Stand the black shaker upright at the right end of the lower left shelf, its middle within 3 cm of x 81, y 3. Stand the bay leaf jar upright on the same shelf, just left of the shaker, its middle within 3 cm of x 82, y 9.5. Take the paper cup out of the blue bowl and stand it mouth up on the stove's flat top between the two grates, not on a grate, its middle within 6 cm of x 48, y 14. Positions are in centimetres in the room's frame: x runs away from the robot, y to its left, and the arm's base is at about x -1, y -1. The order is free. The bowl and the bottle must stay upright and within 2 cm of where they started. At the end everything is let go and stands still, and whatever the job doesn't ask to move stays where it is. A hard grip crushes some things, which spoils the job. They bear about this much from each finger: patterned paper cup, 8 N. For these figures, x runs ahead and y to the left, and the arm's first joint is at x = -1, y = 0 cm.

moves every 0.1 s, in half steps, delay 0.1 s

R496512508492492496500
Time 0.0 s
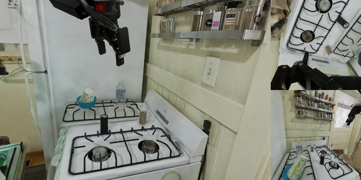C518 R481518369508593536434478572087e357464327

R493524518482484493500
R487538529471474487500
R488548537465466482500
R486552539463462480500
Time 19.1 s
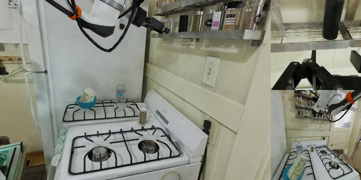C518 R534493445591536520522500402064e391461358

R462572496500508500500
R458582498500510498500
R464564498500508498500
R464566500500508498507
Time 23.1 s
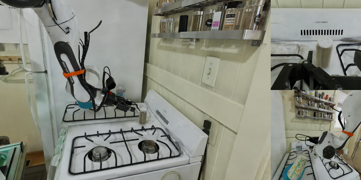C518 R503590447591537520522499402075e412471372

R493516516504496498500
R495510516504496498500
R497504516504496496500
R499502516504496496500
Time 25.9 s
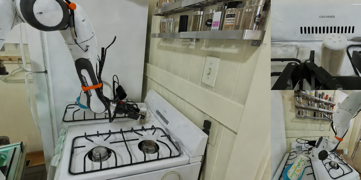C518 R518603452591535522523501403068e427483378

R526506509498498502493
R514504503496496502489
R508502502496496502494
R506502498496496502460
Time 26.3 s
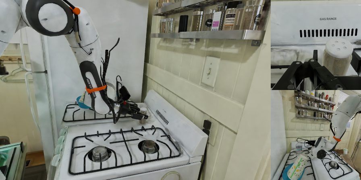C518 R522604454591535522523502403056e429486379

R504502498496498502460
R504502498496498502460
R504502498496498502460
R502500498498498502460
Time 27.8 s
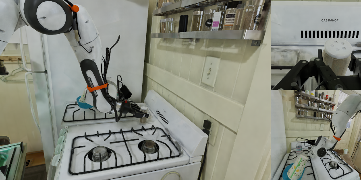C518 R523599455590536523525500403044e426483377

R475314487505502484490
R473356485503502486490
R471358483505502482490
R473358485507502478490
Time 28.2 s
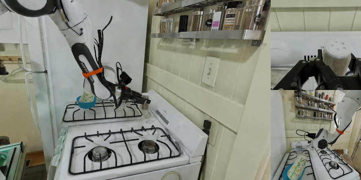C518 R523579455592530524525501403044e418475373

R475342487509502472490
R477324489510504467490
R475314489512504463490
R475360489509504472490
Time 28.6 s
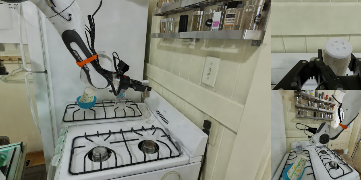C518 R522559455595519525525501403044e409469370

R475362487511504471490
R477358487510504469490
R479338487512504465490
R477322489512502463490
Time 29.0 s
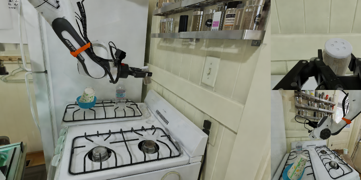C518 R522540455597506525525501403044e400465366

R476314491512502463490
R476312491512500461490
R478314493512500461490
R480316493512500461490
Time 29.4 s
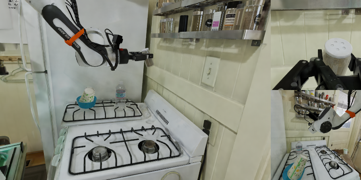C518 R520516454596490524525503403044e392462363

R484316497512500461490
R488316501512500461490
R492316502512500461490
R517330511512500465490
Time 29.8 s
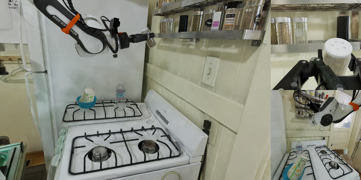C518 R519488454593471524526503403044e386461359

R539344518512500467490
R545386520509500476490
R545426522507502482490
R541460524505502488490
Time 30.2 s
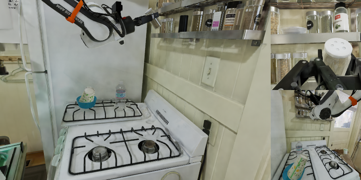C518 R524470454589460522526504404044e387461359

R533474524503500490490
R527476523504500492490
R523472519506500492490
R521470517506500492490
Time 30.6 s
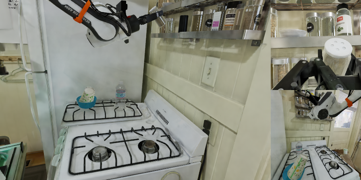C518 R528469456588459522526504403044e391462361

R519470515504500492490
R515474513504500492490
R511478511504500492490
R507480512504500494490
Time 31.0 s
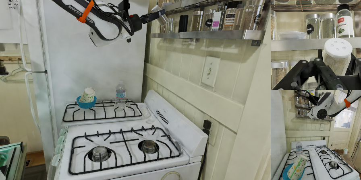C518 R530468457588458522526504403044e393462362

R504482510504500494490
R502480510504500494490
R500480510504500494490
R500484508504500494490
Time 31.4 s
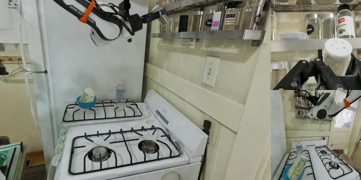C518 R530467457588457522526504404044e394462362

R498490508
R498496506
R498500504
hold
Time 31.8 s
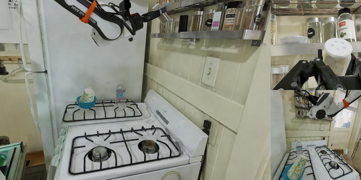C518 R531466458587455521526504403044e395463363

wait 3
R520512505500500502490
R543526512498500506490
R565540519497500512490
R581550522495500516490
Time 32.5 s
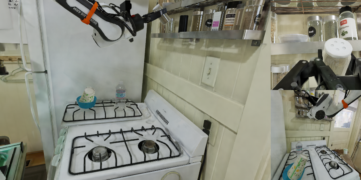C518 R532467459587455521526505403044e397463364

R581552522491500526490
R575546520488500537490
R561534515484500545490
R547522514482500549490
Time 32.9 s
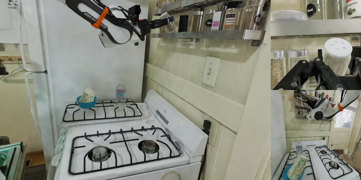C518 R543475462592467523526505403044e404466367

R537514512483500551490
R531512512483498551490
R529514515483498551490
R529516517483496551490
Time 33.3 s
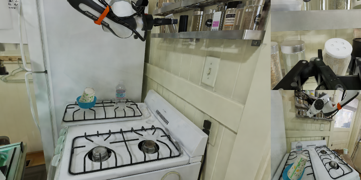C518 R548478462597493522523503403044e406467367

R529516519484494549490
R525514521486492545490
R521508519490492535490
R517506519490492531490
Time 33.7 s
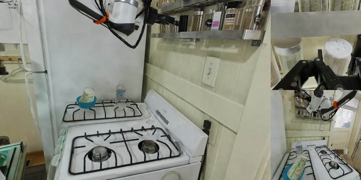C518 R551481463595522521521501402044e411469367

R515504519491492528490
R513506515493494522490
R509508512495496516490
R506506510496496508490
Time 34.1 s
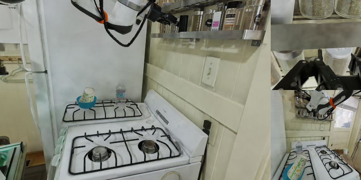C518 R553482464592533522523500403044e413470368

R502506508498498506490
R502506508
R500506506
R500506506
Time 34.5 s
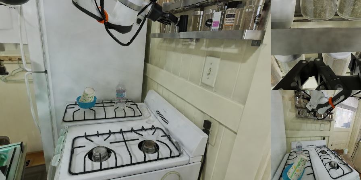C518 R553482464592534522523500403044e414471368

R500506506
R500506506
R498506504
R498506504
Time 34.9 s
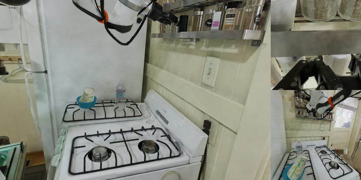C518 R554482465591535522523500403044e414471369

R500506502
R500506500
R500506500
R500506500
R500506500500500500514
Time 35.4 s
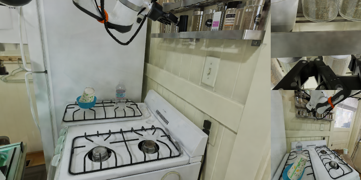C518 R554482465591536522524500403044e415471369

R500506500500500500514
R500506500500500500514
R498502500500500500507
R496490496
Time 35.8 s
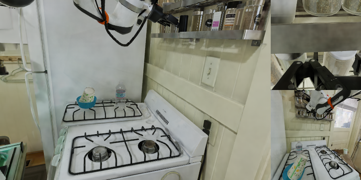C518 R554485465590537522524500403058e415472369

R494480496
R494480496
R494482494
R496486496
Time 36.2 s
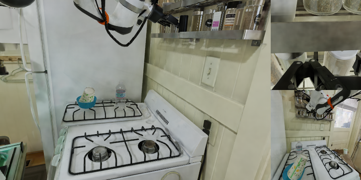C518 R554484465590537522524500403057e415472369

R498494496
hold
R480504493
R461504488
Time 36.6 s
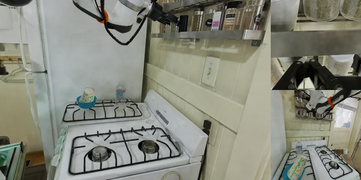C518 R553482465591536522524500403057e414471368

R433506481
R409506475
R402506471
R394518471504504504500
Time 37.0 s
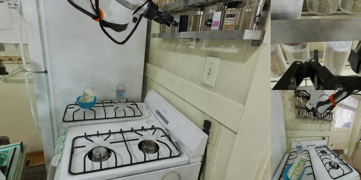C518 R545482464590536522524500403057e408468366

R393528473506506508500
R395538475509508512500
R401556483513512519500
R407570491517516527500
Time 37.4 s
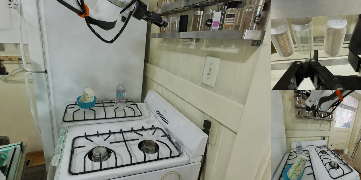C518 R532485463589539522522505403057e398463363

R424566494515516527500
R428570500517518529520
R430572503519520529520
R440564503517520525517
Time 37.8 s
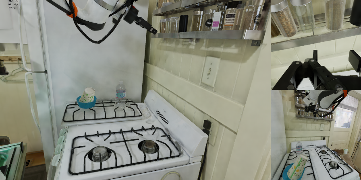C518 R521494464584550519513516402068e392462362

R436566505517520527509
R432568505517520527500
R434564503515520527500
R430566503513520527500
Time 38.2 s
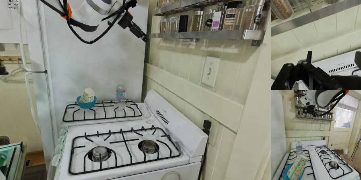C518 R514503465579558517503524403077e390461362

R426568504513522527500
R426568504513522527500
R424570504513522525500
R422570502511522525500
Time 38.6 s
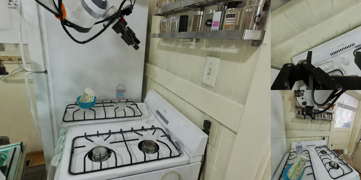C518 R504513467572568514490530405077e388461362

R422572500509524526500
R440552497507518520500
R440550499505518518500
R438552497505518520500
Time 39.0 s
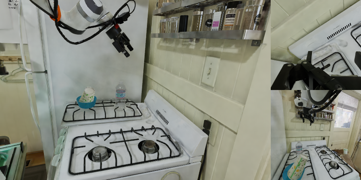C518 R494522469564576511478532408077e387461363

R428562500505522522500
R442548499505516518500
R440550501505518518500
R438552499503518518500
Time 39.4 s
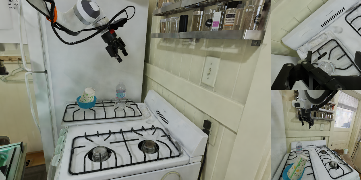C518 R484531469556582508466531411077e386461363

R430562499503522522500
R444548501503516516500
R442550503501516516500
R440554501501518518500
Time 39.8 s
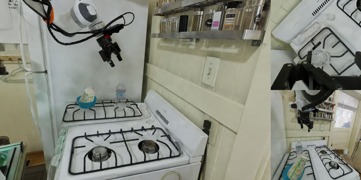C518 R476538469550587504457529415077e386461364

R430564503499522522500
R444552505501516516500
R442554507499516516500
R438556505499518518500
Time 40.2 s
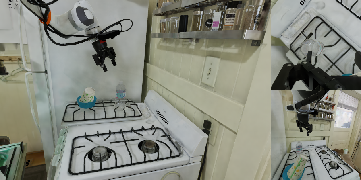C518 R467545469543590501449525418077e386461365

R428564504497522520500
R446550505497516516500
R444552503497516516500
R440554503497518516500
